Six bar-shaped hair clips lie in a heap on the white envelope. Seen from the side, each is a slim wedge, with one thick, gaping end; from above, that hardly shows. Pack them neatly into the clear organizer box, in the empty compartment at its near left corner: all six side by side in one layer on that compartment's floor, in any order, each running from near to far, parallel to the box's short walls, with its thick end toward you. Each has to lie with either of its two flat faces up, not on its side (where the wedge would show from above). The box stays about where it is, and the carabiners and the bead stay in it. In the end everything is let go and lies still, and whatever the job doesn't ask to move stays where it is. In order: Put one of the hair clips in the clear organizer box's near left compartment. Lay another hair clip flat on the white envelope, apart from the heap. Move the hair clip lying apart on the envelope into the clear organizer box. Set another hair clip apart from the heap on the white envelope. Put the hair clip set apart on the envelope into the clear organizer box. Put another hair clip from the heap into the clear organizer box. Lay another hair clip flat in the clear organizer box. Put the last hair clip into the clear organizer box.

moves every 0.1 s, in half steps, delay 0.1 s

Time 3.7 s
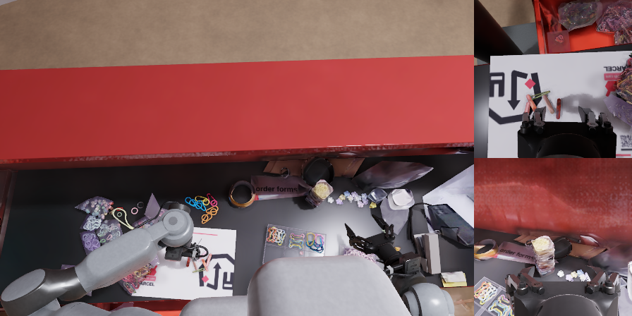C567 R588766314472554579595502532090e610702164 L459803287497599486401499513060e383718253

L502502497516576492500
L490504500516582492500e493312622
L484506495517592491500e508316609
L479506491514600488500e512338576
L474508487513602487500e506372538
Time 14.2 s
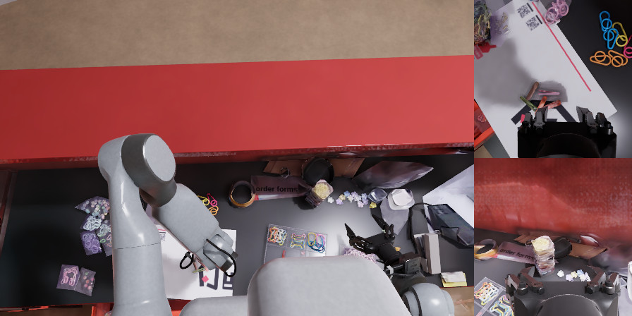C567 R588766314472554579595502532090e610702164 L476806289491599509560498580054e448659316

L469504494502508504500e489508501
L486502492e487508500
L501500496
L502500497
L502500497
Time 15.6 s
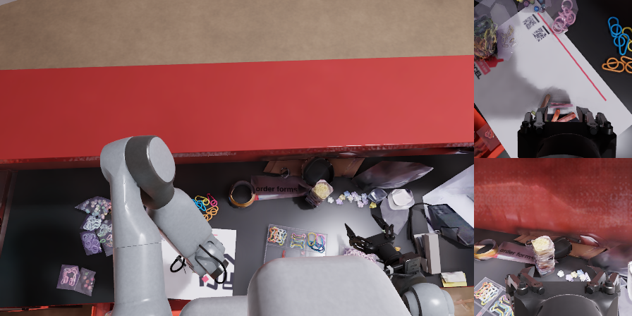C567 R588766314472554579595502532090e610702164 L470810288488599511564499577054e447663317

L499522504
L499516504
L499510504e489516501
L498508503e487514500
L500504503
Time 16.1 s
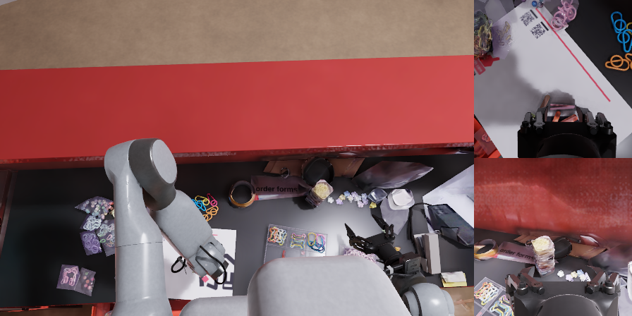C567 R588766314472554579595502532090e610702164 L470814288488599511564499577054e447668318

L501502506
L501502506502500501482
L499502504502500501482
L502500501500500500487
L502500501500500500493
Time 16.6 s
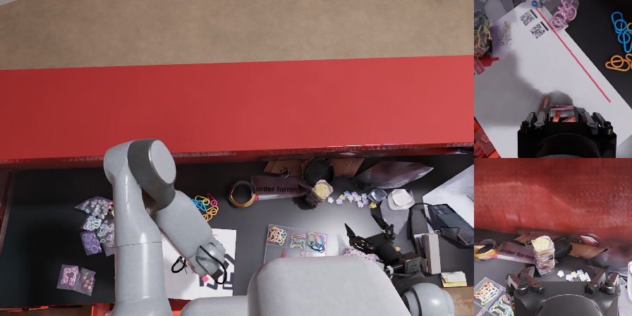C567 R588766314472554579595502532090e610702164 L469814288487599512564499577043e447668317

L500500503500500500493
L499500502500500500493
L499484502
L499466502
L515458504485502483490
L531456509469502465490
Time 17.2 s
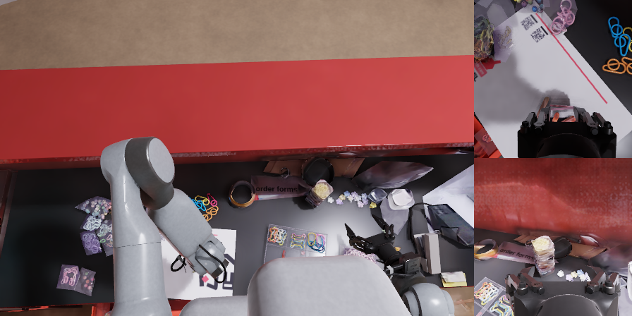C567 R588766314472554579595502532090e610702164 L471810288490599509565500576043e444664316

L528470532462500457504e387442456
L532488540457498451500e377496462
L536500544455496447500
L536506549455498447490
L532514543456498450490
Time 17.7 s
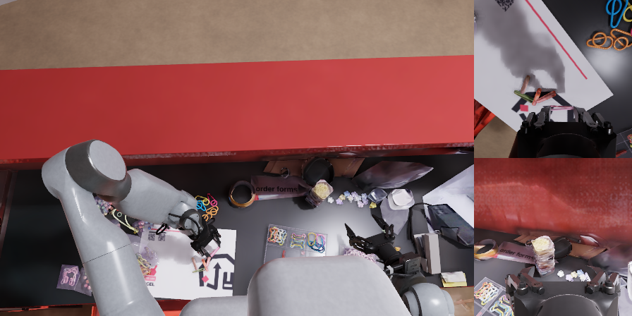C567 R588766314472554579595502532090e610702164 L481804292533589469566502575043e424659309

L532520546458498454504
L520530533474498472500e474618495
L506540528492498488500e467590484
L506526512496496492500
L505520507
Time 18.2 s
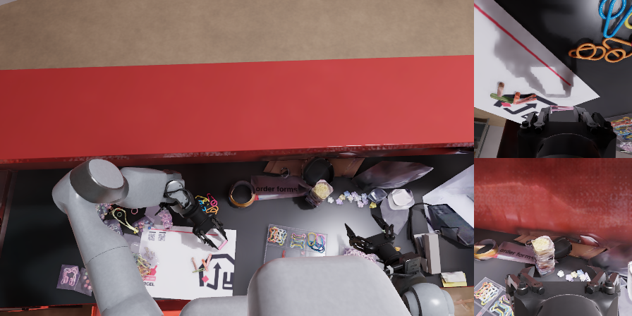C567 R588766314472554579595502532090e610702164 L486810299556565448566503575043e416684308

L500514503
L502510501e469536478
L502506501498500499490e461538472
L503504502
L503502502501500498518
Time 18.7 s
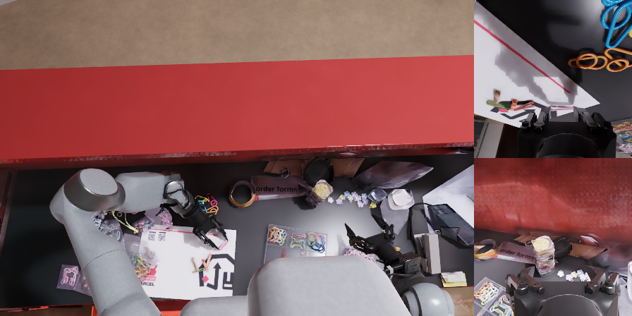C567 R588766314472554579595502532090e610702164 L486813300557564448566502575043e412691305

L500502500502500501518e492506494
L500500500500500500514e492506494
hold
hold
hold
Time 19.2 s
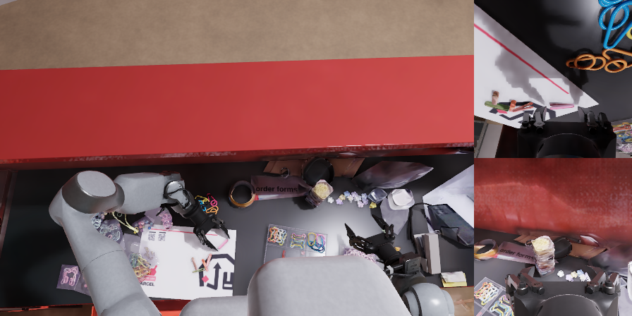C567 R588766314472554579595502532090e610702164 L486813300557564448566502575059e411692304

hold
L500500500507500508500
L499500502513500516500
L500496497528502530500
L498498496539502541500e498428503
L501492488530502534500e511442509
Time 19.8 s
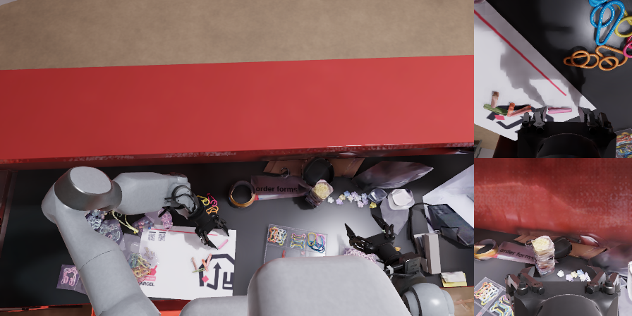C567 R588766314472554579595502532090e610702164 L485814302545580461565501576059e410685305

L502492484518502522500
L501498488508502509500
L503498490
L498502496e509494505
Le509494505
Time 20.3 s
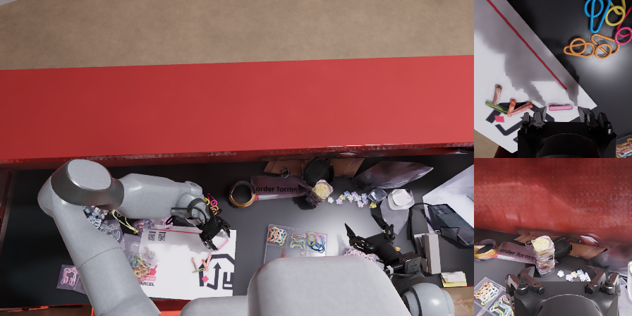C567 R588766314472554579595502532090e610702164 L486813300533590471565501576059e412677306

hold
hold
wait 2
L500500500499502502500
L501502498499506502500
L502504501
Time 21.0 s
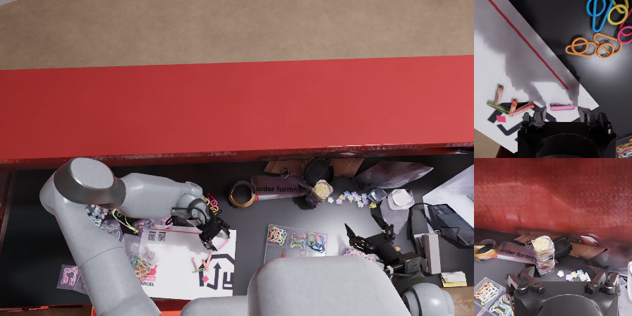C567 R588766314472554579595502532090e610702164 L486813299532590470566501575059e414677307

L500506500502504501500e532482518
L498504499e536478519
L496500499
L496500499499500502477
L500500497498500499477
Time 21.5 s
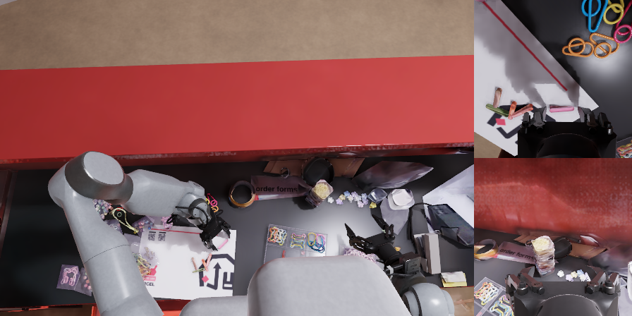C567 R588766314472554579595502532090e610702164 L486814300531590470568501573056e419674310

L501500498500500500483
L499502502500500500494
L499502502500500500494
L500502500500500500494
L498482499500500500504
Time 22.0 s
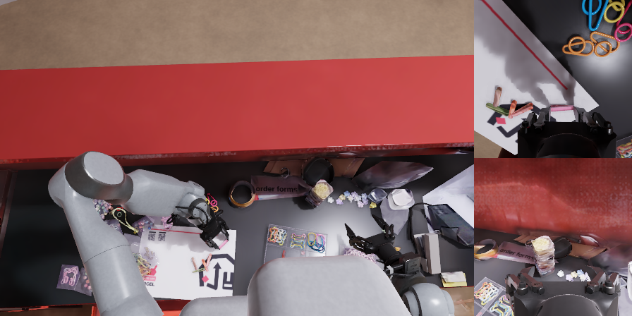C567 R588766314472554579595502532090e610702164 L486814299532590469568501573042e419673309

L498462499
L527444495502492501500e508448499
L551438490503482502500e513448500
L592454474503472502500
L620474467503462505500
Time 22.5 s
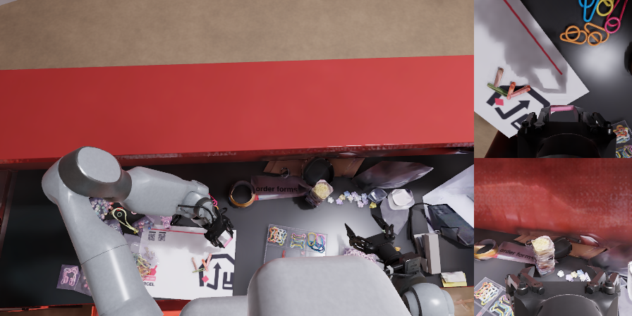C567 R588766314472554579595502532090e610702164 L493804299532591475559501580042e421667310

L637488456502460504500
L636494457502460504500
L632502456502460504500
L633506460502460504500e571604520
L596512469500474503500
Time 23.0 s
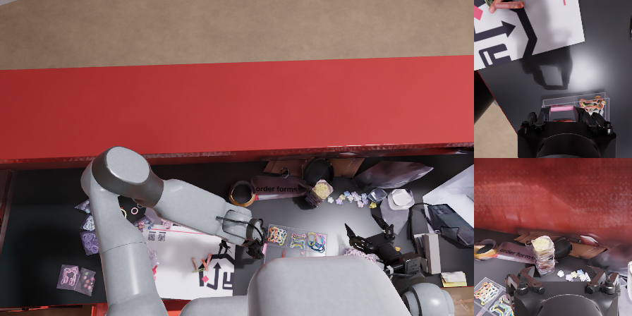C567 R588766314472554579595502532090e610702164 L525803292532594492523500597042e432680315

L560516482500486500500
L523512500500492500500
L510504497e515496504
L503498502e510486503
hold
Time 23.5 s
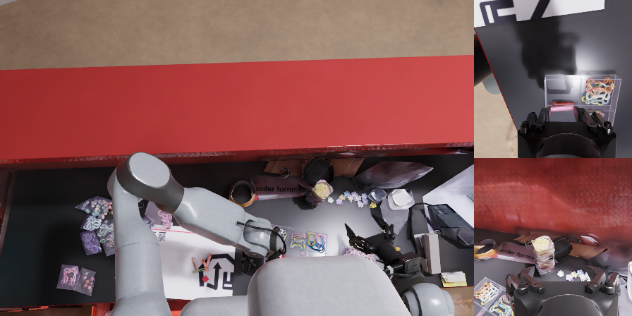C567 R588766314472554579595502532090e610702164 L536806288532594495514501599042e441691316

hold
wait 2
L503510502
L505524504
L502530501
L500528500e520506503
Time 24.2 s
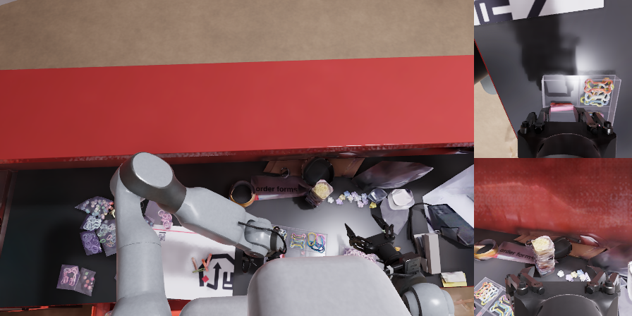C567 R588766314472554579595502532090e610702164 L536808289533594495514500599043e442691317

L500524500e519502502
L499520502
L499514502
L503508500
L503504500500500500514
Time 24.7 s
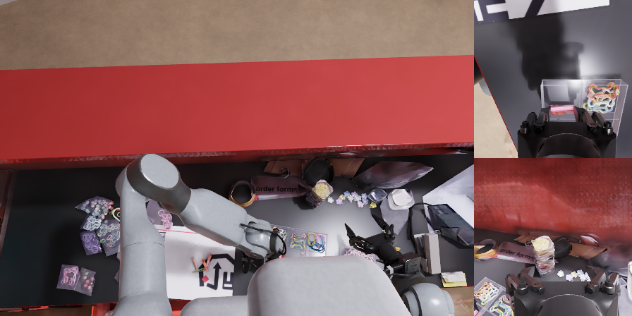C567 R588766314472554579595502532090e610702164 L537813289533594495514500599043e445693317

L501502498500502500507
hold
hold
hold
hold
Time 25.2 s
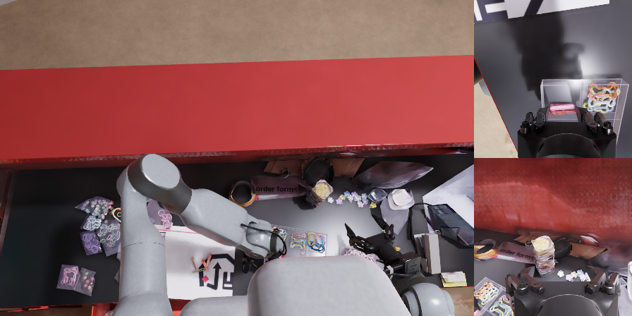C567 R588766314472554579595502532090e610702164 L537813288532594495514500599050e445692317

L500484500
L500466500
L476448499499500504510
L451442497498502509510
L414458493496506518507
L388476490497508523500e482414496
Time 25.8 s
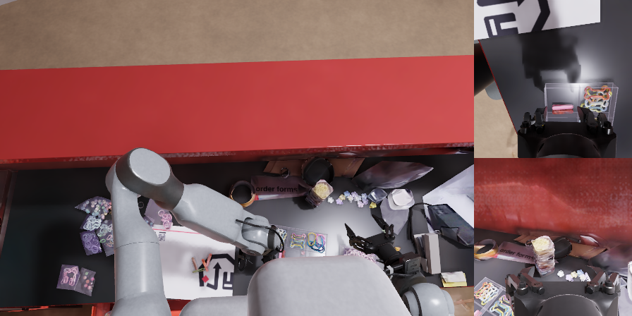C567 R588766314472554579595502532090e610702164 L530804289527596494515502599058e441683317

L371490492497508526500e489414494
L371494492499508524500
L371504492497508523500
L371510489496508525500e502446491
L374514492497508526500e517452495
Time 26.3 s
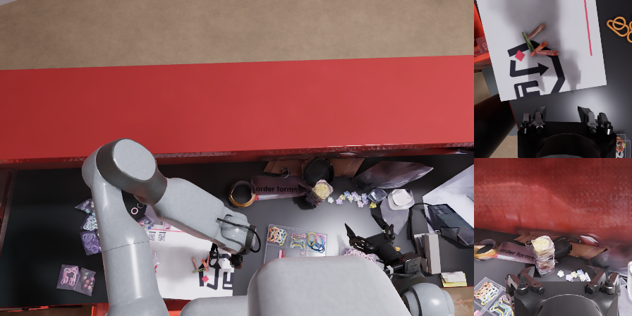C567 R588766314472554579595502532090e610702164 L499803287506599490521508597058e437667315

L378514493499510524500
L409512492499506517500
L441508491499504512500
L472502493498502506500e510492500
L490500497e510492500
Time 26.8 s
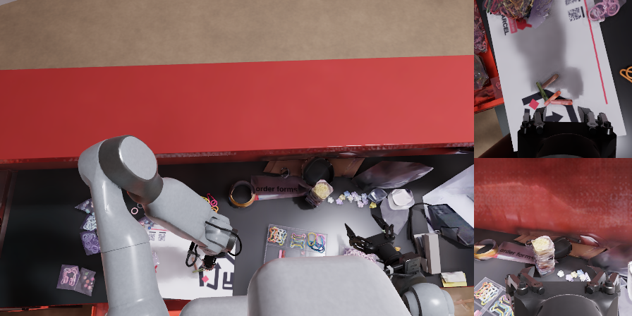C567 R588766314472554579595502532090e610702164 L477806286490599489525513596058e438661315

hold
hold
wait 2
L498514499
L497526498
L497530498
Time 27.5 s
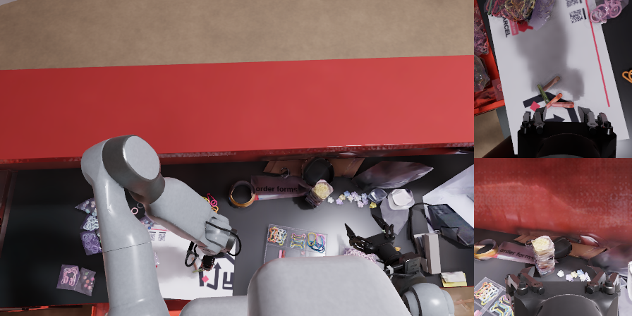C567 R588766314472554579595502532090e610702164 L476807286490599489525514596058e440661315

L497526500
L499520502
L498516499
L500510500
L500508500
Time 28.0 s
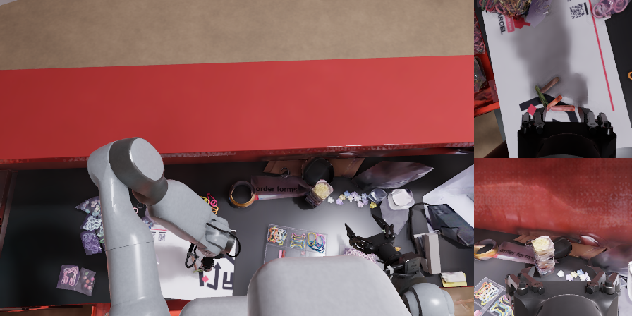C567 R588766314472554579595502532090e610702164 L476812286490599489525514596058e440666316

L502504501
hold
L500502500501500498477
L500502500501500498477
L500500497500498500483
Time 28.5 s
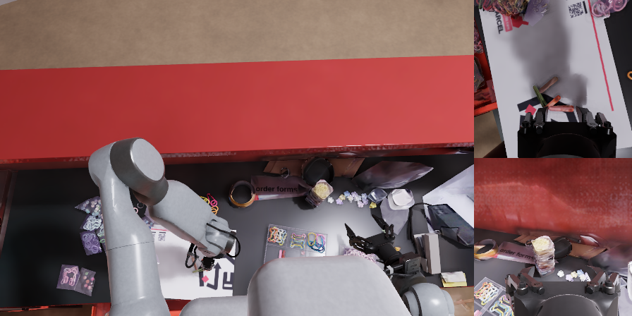C567 R588766314472554579595502532090e610702164 L476813286490599489525513596048e440667316

L500500497500500500493
L501500498500500500493
L500500500500500500493
L500482500
L500466500
L508458509502476497490
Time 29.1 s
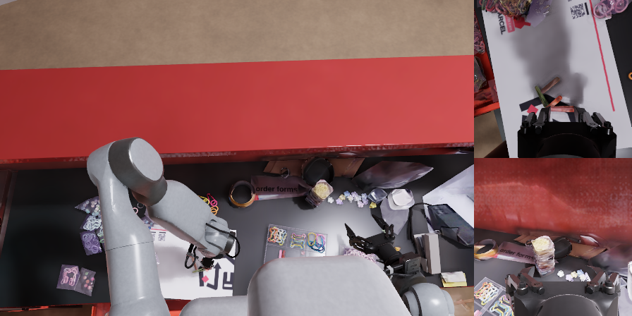C567 R588766314472554579595502532090e610702164 L476811286490599489525513596043e439666316

L514458514503450492490
L519474521506434489490e438490479
L524488521507428491490e454500484
L521496525508426493490
L524500521509426492490
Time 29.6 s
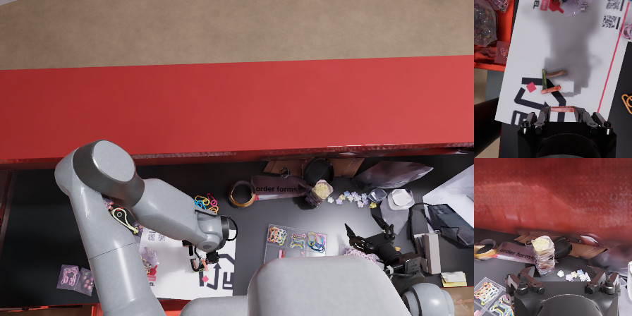C567 R588766314472554579595502532090e610702164 L480805290501600491474509596043e426663311

L525502520511426493490e460534486
L525502517509426495490e469538491
L524504519511428496490
L525506517512426497490
L524508514511430499490
